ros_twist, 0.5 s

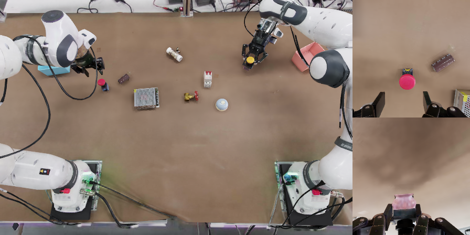R 574 -326 55, -61 32 -73, -58 -81 12, 38. L 467 446 155, 0 -1 -100, 16 -99 1, 60. Camera -69 40 1031, 33 2 -94, 0 -100 -2

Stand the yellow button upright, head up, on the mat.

right_twist: {linear: {x: -0.001, y: 0.001, z: -0.021}, angular: {x: 0.02, y: -0.02, z: 0.00}}
right_gripper: {position: 0.000}
left_twist: {linear: {x: 0.000, y: 0.000, z: 0.000}, angular: {x: 0.00, y: 0.00, z: 0.00}}
left_gripper: {position: 0.060}
